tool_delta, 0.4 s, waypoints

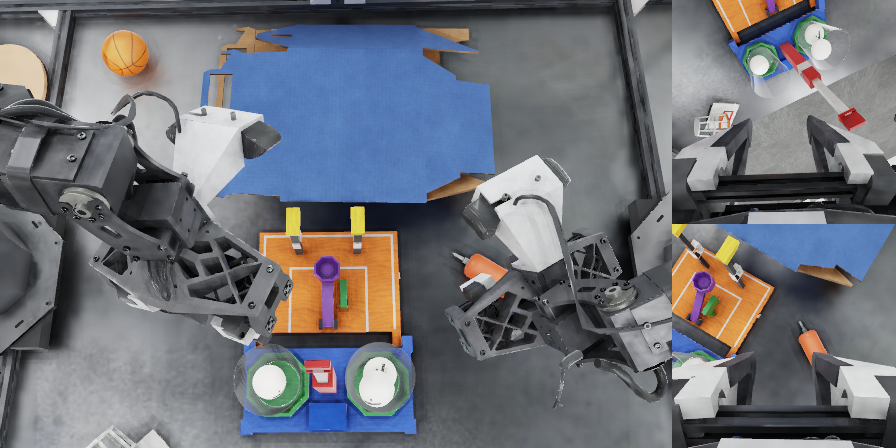R 142 606 135, -21 91 36, 86 0 51, 45. L -104 525 77, 20 94 -28, 91 -28 -31, 56. Camera 781, -2 95 30, 100 2 0

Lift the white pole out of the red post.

R501500501500501500496 L505513469503472472493
